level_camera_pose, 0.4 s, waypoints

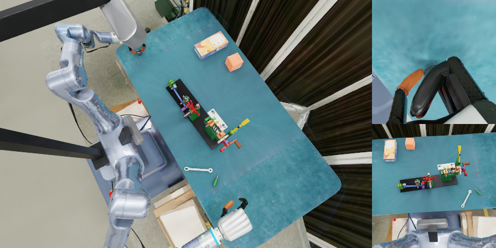R 196 774 -123, 5 56 83, 78 -54 32, 24, tips -36 94 113, -58 115 139, -43 77 79, -57 76 66, -73 78 56. L -303 1033 725, 13 92 -36, 89 5 45, 37, tips 15 91 123, 35 129 142, 30 83 80, 44 81 69, 59 84 56. Camera 1051, 0 97 24, 100 0 0
R549694219505556583578446532024t500500500i500500500m500500500r500500500l500500500 L424758431513592464589505545037t500500500i500500500m500500500r500500500l500500500

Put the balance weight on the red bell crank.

R549694219505556583578446532028t500501499i500499500 L424758431513592464589505545000t500501499i500498500
